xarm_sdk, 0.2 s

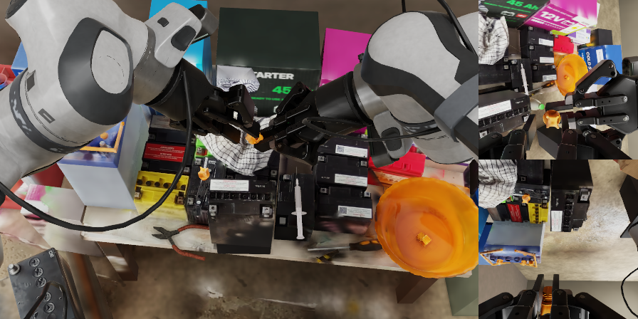R 432 -23 367, 0 76 -65, -100 0 0, 14. L 433 8 392, 1 -64 -77, -14 -76 63, 34. Camera 11 10 1049, 49 1 -87, 0 -100 -1
right.set_servo_cartesian([432.4, -23.2, 366.8, -179.9, 49.6, -90.0])
right.set_gripper_position(135)
left.set_servo_cartesian([432.7, 8.5, 392.1, 140.8, -5.8, -5.9])
left.set_gripper_position(325)

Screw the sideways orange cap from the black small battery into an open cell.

right.set_servo_cartesian([432.5, -23.0, 366.9, -180.0, 49.6, -90.0])
right.set_gripper_position(0)
left.set_servo_cartesian([433.9, 2.0, 389.0, 140.2, -5.6, -6.7])
